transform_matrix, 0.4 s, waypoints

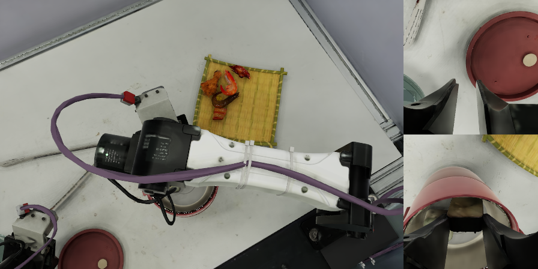R 280 -24 160, 35 -21 -91, -17 -97 15, 37. L 243 309 75, 30 -31 -90, -70 -71 1, 22. Camera 158 2 775, 23 -14 -96, -48 -88 1
right matrix: 0.921 -0.174 0.349 0.280 -0.105 -0.972 -0.208 -0.024 0.376 0.155 -0.914 0.160; gripper: 0.037
left matrix: 0.648 -0.701 0.299 0.243 -0.629 -0.714 -0.309 0.309 0.430 0.012 -0.903 0.075; gripper: 0.022

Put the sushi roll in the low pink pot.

right matrix: 0.932 -0.171 0.318 0.278 -0.108 -0.973 -0.204 -0.024 0.345 0.156 -0.926 0.150; gripper: 0.052
left matrix: 0.647 -0.700 0.301 0.243 -0.630 -0.714 -0.307 0.310 0.430 0.009 -0.903 0.076
